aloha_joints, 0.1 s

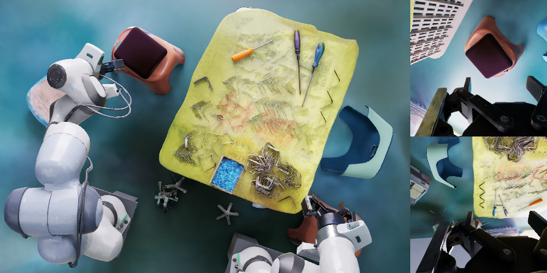R joints -1 -62 -7 -159 -4 127 -5, 356 -350 404, 48 1 -87, -1 100 1, 88. L joints -6 9 22 -137 -40 154 18, 531 450 130, 29 -15 -95, -51 81 -28, 88. Camera 410 51 1592, 0 0 -100, 33 -94 0
[-0.099, 0.154, 0.388, -2.385, -0.702, 2.695, 0.306, 1.00, -0.015, -1.082, -0.127, -2.775, -0.070, 2.211, -0.082, 1.00]

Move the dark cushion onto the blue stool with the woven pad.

[-0.061, 0.307, 0.372, -2.248, -0.807, 2.637, 0.325, 1.00, -0.015, -1.082, -0.127, -2.775, -0.070, 2.211, -0.082, 1.00]
